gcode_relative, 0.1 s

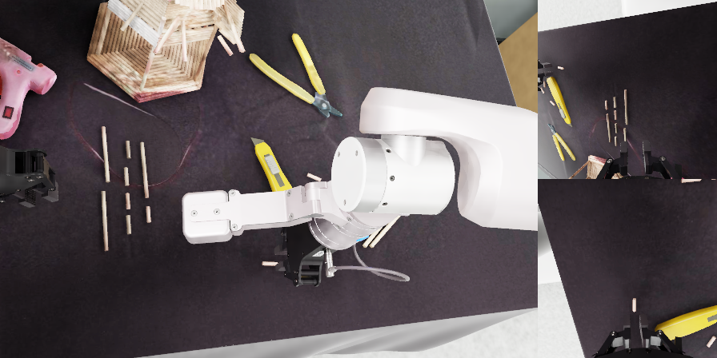R 322 -93 36, 0 0 -100, 100 -6 0, 12. L 386 176 89, 0 -57 -82, 0 82 -57, 18. Camera 159 184 709, 34 -35 -87, -13 -94 32

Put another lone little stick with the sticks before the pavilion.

T1 G91 G1 X0.4 Y2.0 Z-8.5 A-0.1 B-0.1 C-0.5 S10.7
T2 G91 G1 X0.0 Y0.0 Z0.0 A0.0 B0.0 C0.0 S18.3
